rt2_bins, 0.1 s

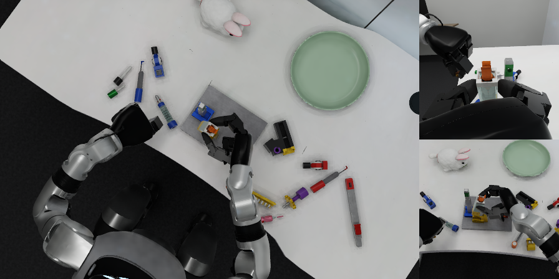R 344 33 132, 4 98 -19, 100 -5 -5, 23, tips -10 58 134, -10 90 131, -47 33 64. L 267 183 73, 11 13 -99, 77 -64 0, 14, tips 4 70 123, 6 92 129, 44 39 55. Camera 242 -26 1392, 6 4 -100, 50 -87 0

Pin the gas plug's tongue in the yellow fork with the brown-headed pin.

0 128 128 125 128 128 128 255 128 128 128 128 128 128 128 128 128 128 128 128 128 128 128 255 128 128 128 128 128 128 128 128 128
